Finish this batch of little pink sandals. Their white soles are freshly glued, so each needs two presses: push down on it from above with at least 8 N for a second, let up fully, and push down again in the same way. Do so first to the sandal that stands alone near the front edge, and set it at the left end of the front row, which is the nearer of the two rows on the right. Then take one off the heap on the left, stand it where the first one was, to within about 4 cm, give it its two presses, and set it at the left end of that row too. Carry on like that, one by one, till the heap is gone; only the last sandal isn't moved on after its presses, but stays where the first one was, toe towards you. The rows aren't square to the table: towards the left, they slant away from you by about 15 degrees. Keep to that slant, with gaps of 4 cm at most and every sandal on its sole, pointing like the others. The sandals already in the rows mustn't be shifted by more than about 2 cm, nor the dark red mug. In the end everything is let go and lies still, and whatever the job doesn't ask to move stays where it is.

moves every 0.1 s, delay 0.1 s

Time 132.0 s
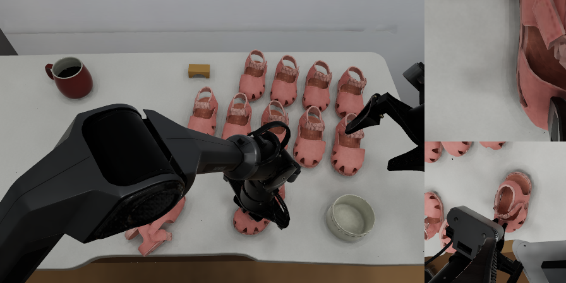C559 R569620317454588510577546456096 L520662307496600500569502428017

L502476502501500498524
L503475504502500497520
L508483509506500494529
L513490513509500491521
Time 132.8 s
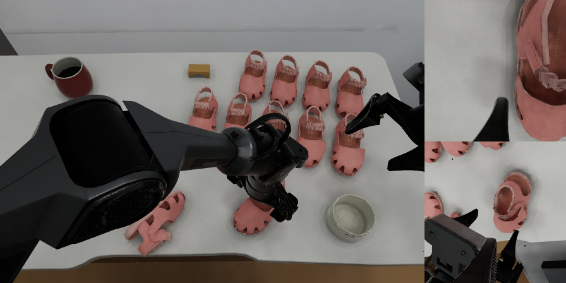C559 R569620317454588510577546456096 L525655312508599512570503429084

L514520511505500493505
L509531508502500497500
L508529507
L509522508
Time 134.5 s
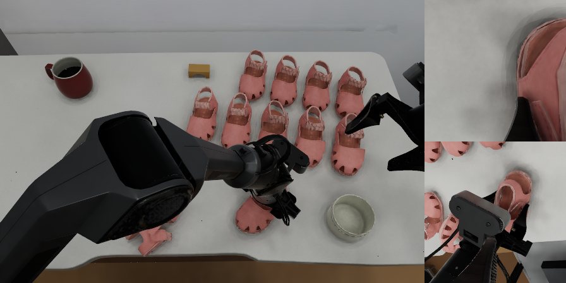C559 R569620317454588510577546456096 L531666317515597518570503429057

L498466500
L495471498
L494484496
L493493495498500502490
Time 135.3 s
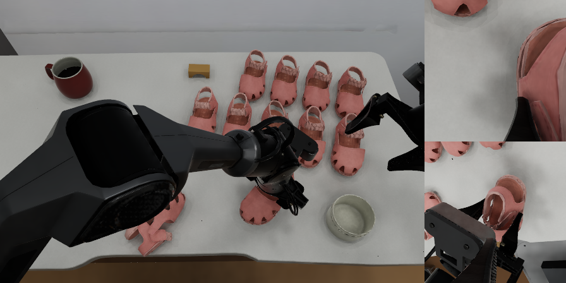C559 R569620317454588510577546456096 L532655317516597519570502428057

L495498498
L497499499
hold
hold
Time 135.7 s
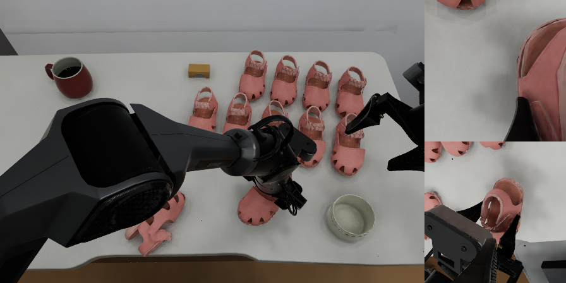C559 R569620317454588510577546456096 L531655317515597518570503428057

hold
hold
L497496500
L493492500500499500490
L484484502500497500490
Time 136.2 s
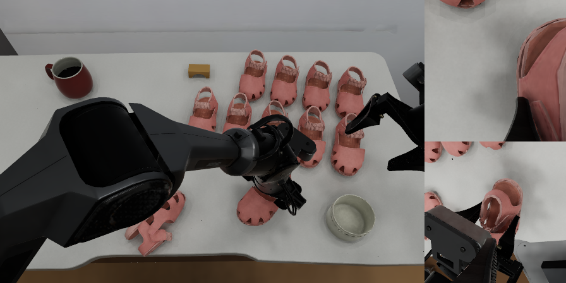C559 R569620317454588510577546456096 L530654317515597518570503428057

L478478504500496500490
L472475508500495500490
L470475510500494500490
L468477513499494500490
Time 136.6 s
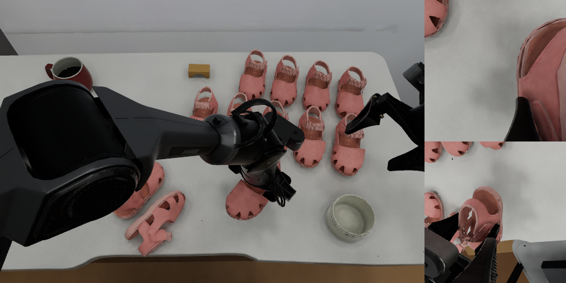C559 R569620317454588510577546456096 L523647318514597519573503432057

L467479514499494500490
L467482516499494500490
L467484518499494500490
L467486521499494500490
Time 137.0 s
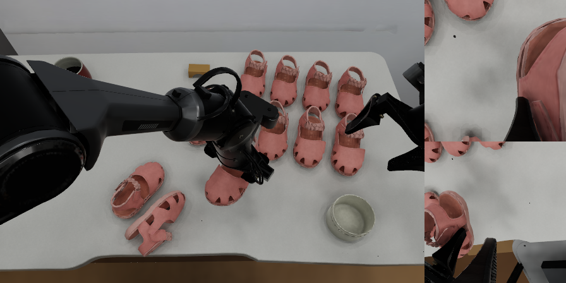C559 R569620317454588510577546456096 L512639324513597519578502437057

L467488522499494500490
L468491524500493500490
L469494526500493500490
L471498528499493500490
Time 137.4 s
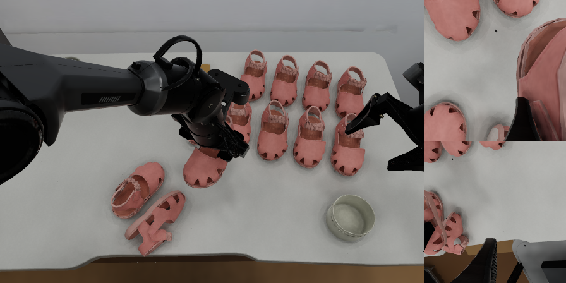C559 R569620317454588510577546456096 L501635332512597520583501444057

L472500530499494500490
L475502533500494500490
L478506535500494500490
L480512535499494500490
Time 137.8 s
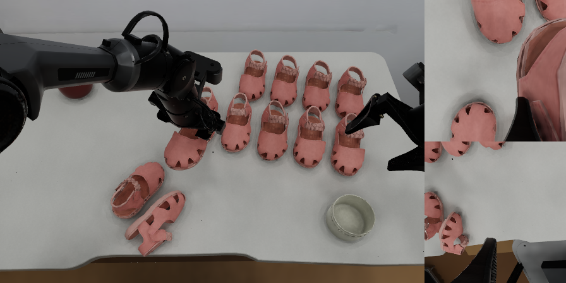C559 R569620317454588510577546456096 L491634341511597520587501451057

L481515535499494500490
L482517536499494500490
L483518536499494500490
L485520536499495500490
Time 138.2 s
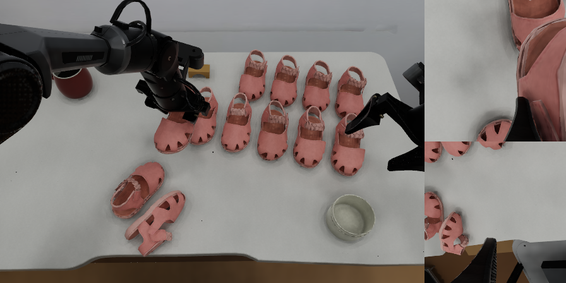C559 R569620317454588510577546456096 L483638353509598520591500458057

L487521536500495500490
L488523535500495500490
L489524535500495500490
L490525535499495500490
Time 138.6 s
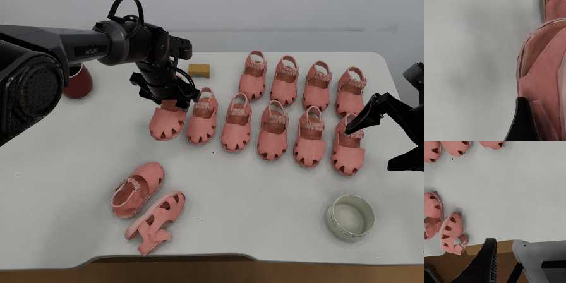C559 R569620317454588510577546456096 L478645365508598520593500463057

L491526534499495500490
L494528533499496500490
L496528530499496500490
L498521520
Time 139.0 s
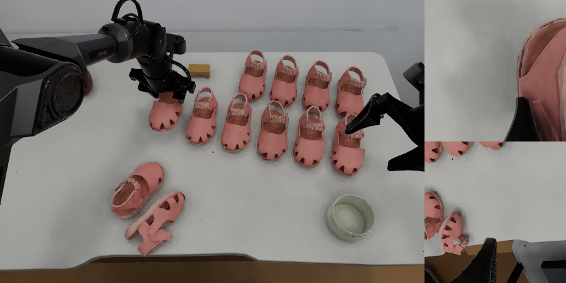C559 R569620317454588510577546456096 L475653376507598520595500469057

L499521514
L500520511
L500520510500499499490
L500516507
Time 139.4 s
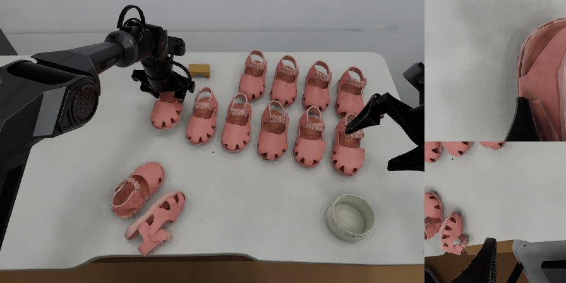C559 R569620317454588510577546456096 L474660381506598519595500470057

L500514504
L501513503
L501512503
L501512503
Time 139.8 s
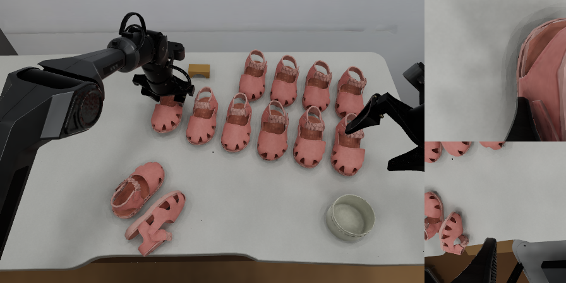C559 R569620317454588510577546456096 L474664381506598518596499471057

L501511503
L502508504
L502507505
L502507505
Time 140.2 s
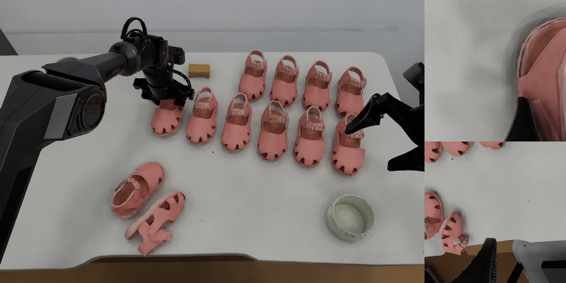C559 R569620317454588510577546456096 L474667381506598517596499471057

L502507505
L502507505
L502506505502499499518
L502506504502499500518
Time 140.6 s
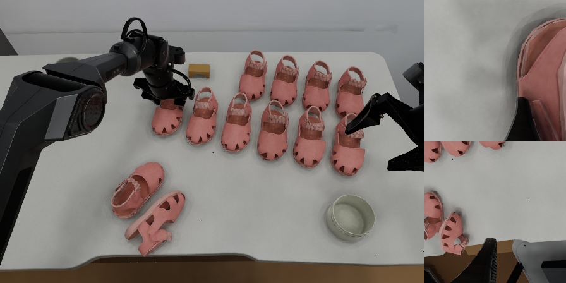C559 R569620317454588510577546456096 L474667381506598517596499471058

L502506504502500500514
L501505504
L501502504
L501501502
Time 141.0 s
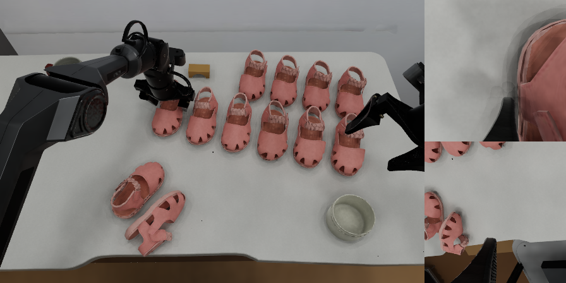C559 R569620317454588510577546456096 L474669381507598518596499471074

L500500501
hold
hold
hold
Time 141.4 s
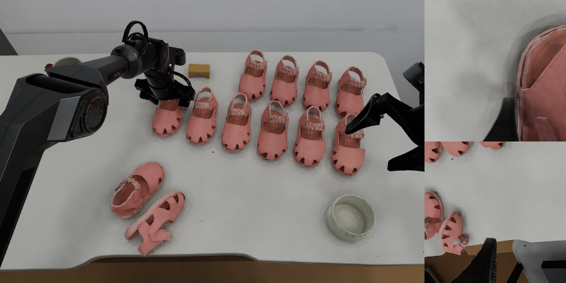C559 R569620317454588510577546456096 L474668382507598519596499471074

hold
L499493498
L498486496
L496470491500499500500
L495456489
L494456483500494499500
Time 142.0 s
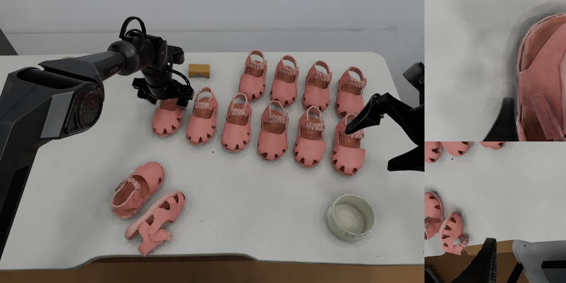C559 R569620317454588510577546456096 L473664380506598518596499471074

L493462477499490499500
L490477468497484499505
L489488462496481499505
L490493459496479499505
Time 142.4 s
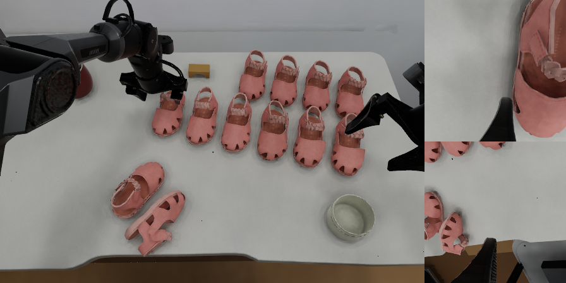C559 R569620317454588510577546456096 L469652372504598517599498484077

L492494458496478499500
L492493458496478499500
L492492459496478499500
L491493459496478499506
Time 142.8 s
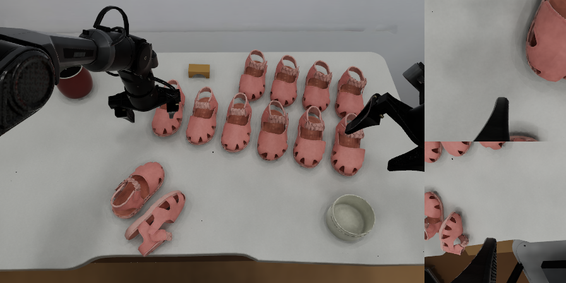C559 R569620317454588510577546456096 L465651358501599513599498510081

L491493458496478499506
L491494458496477499506
L491494458496477500500
L491494457496478500500
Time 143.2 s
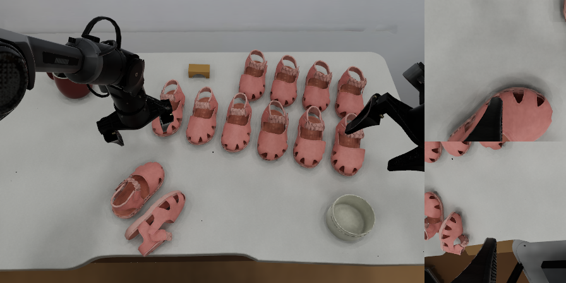C559 R569620317454588510577546456096 L461648344498600508593499536089

L490494457496478499500
L490494458496479499505
L491495462496480499505
L494496470497485499500
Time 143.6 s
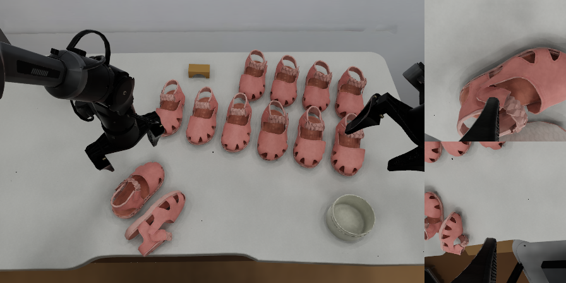C559 R569620317454588510577546456096 L457646331497600503581501558093

L496497474497487500500
L497497477497489500500
L498498479497490499500
L498498481498492499500
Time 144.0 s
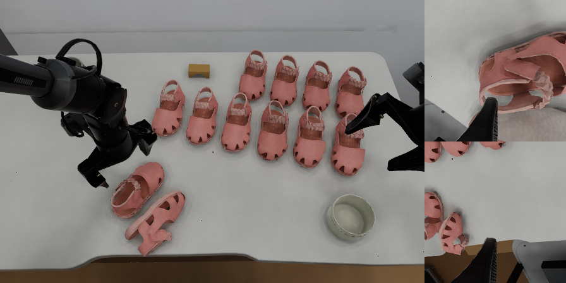C559 R569620317454588510577546456096 L455645323496600500572502570094

L498498484498494499500
L499499487498495500500
L500499488498495500500
L499499487498495500500
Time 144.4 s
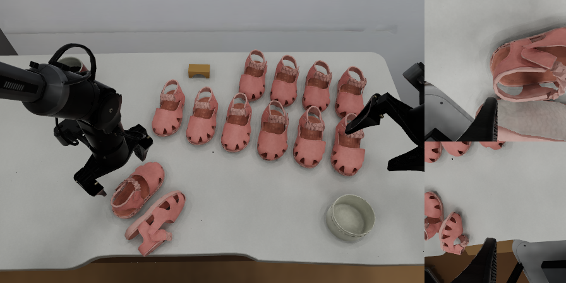C559 R569620317454588510577546456096 L454645319497600499567503574094

L499499486498495500500
L499499487498496500500
L500499490498498499500
L501499492
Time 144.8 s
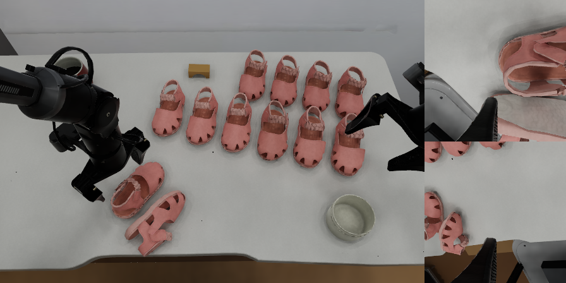C559 R569620317454588510577546456096 L453644317496600498563504578094

L501499494
L501500495
L500500495
L500500495
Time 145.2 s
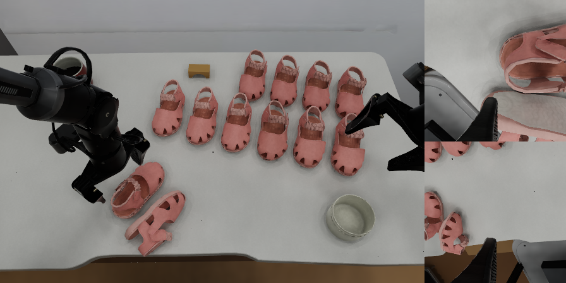C559 R569620317454588510577546456096 L453644316497600498562504578094

L500500496
L500500497
hold
hold
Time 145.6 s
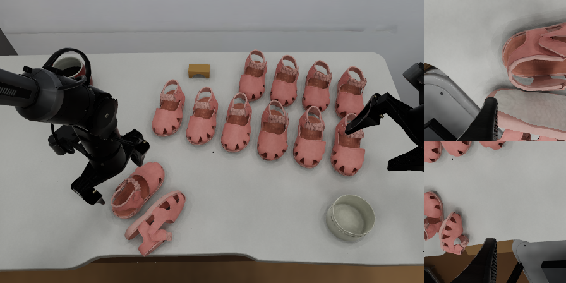C559 R569620317454588510577546456096 L453644315498600497562504578094

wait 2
L500505500
L500510500499499499500
L499521500
L497531499498498498500
L497535499
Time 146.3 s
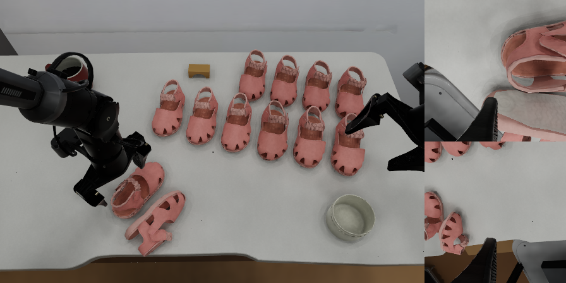C559 R569620317454588510577546456096 L454648315499600497563503578094

L497535499
L498528500
L498522500
L497515500
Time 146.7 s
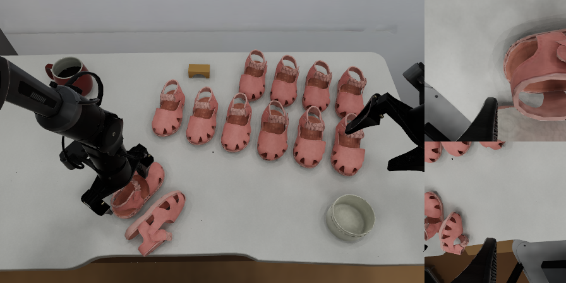C559 R569620317454588510577546456096 L454657315500600496562503578094

L497510500
L497506500500499501460
L497505500500499501460
L497504499499499501460
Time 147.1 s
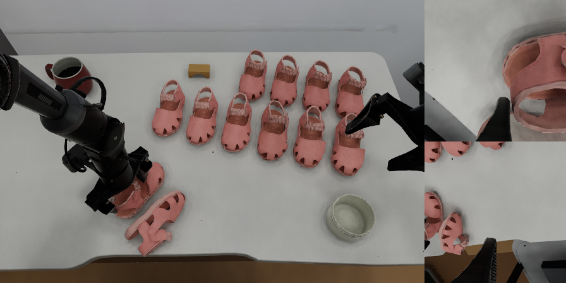C559 R569620317454588510577546456096 L454659315500600496562503579073

L497504499499500501460
L496504499499500501460
L497504499499500500460
L498503499499500500460
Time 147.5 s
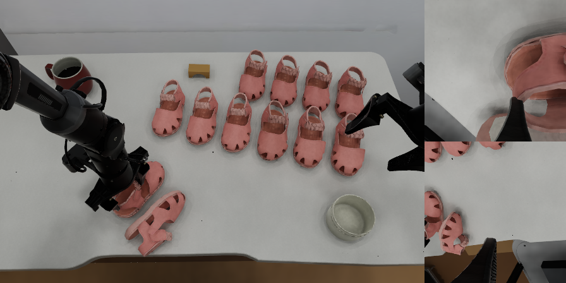C559 R569620317454588510577546456096 L454659315500600496562503579064

L498503499
L498495499
L498487499
L498470499
L499453500
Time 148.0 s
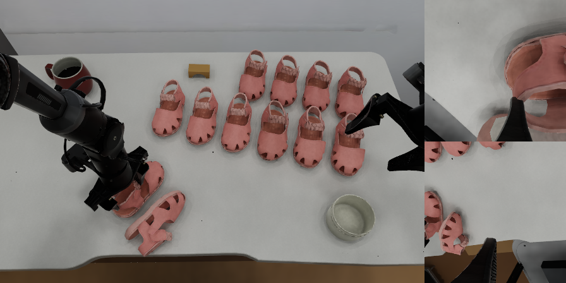C559 R569620317454588510577546456096 L454658315500600496562503578064

L500450499
L500455499
L501471500
L502483502
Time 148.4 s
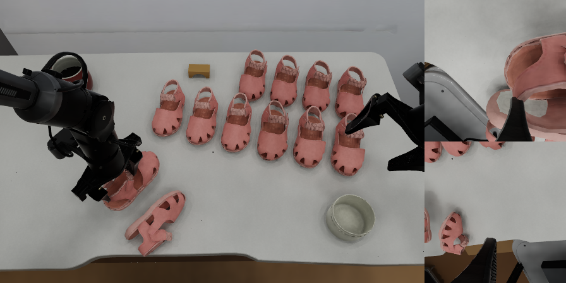C559 R569620317454588510577546456096 L453645314499600495562504578064

L503490503
L503492504
L503492504
L503494503
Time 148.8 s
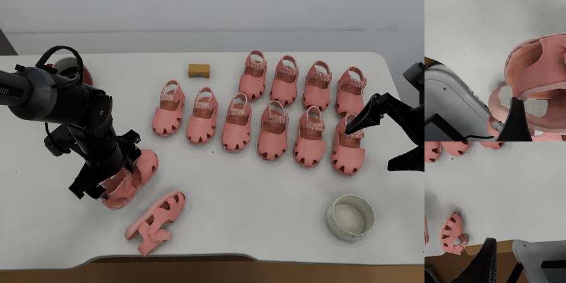C559 R569620317454588510577546456096 L453643314499600495562504578064

L502496502
L501498501
hold
hold
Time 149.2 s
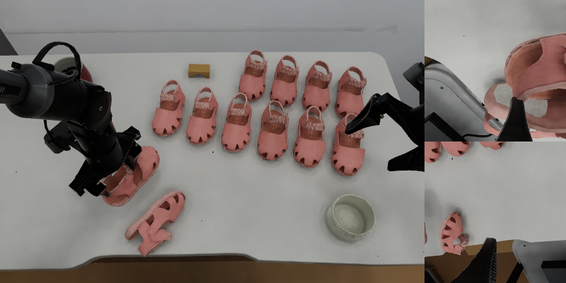C559 R569620317454588510577546456096 L453642315500600496562503579063

hold
L503498500500502500490
L507496500500505500490
L514493500501512500490
L521491500501517500490
L526490500501522501490
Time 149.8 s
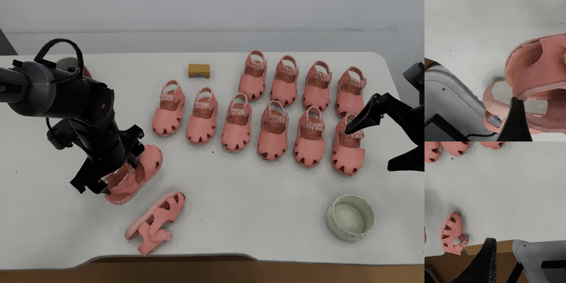C559 R569620317454588510577546456096 L456640316500600496567503574063

L527491500500524501490
L528493499500524501490
L527495499500525501490
L527498498500525501490
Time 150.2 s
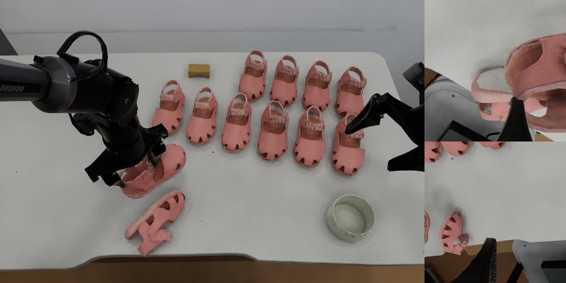C559 R569620317454588510577546456096 L465637317500600497583502556063

L526500498500525501490
L526501498500524502490
L527502498500524502490
L527503498499525502490
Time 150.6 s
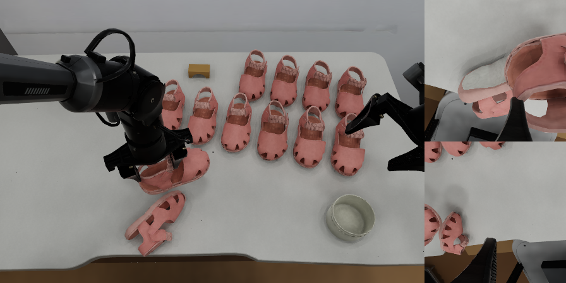C559 R569620317454588510577546456096 L474635317499600498595501532063

L526504498500525502490
L526505499500525502490
L526506498500525501490
L526507499500525501490
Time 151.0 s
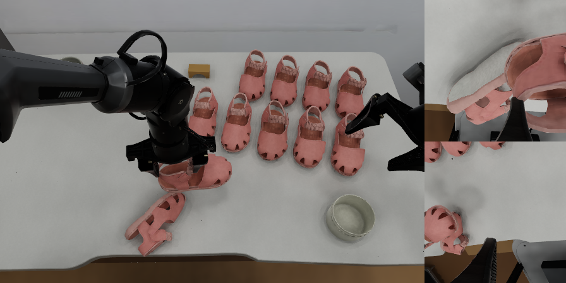C559 R569620317454588510577546456096 L484635318499600499600501506063

L526508499500525502490
L527509498500525502490
L527510498500525502490
L527511498500525501490
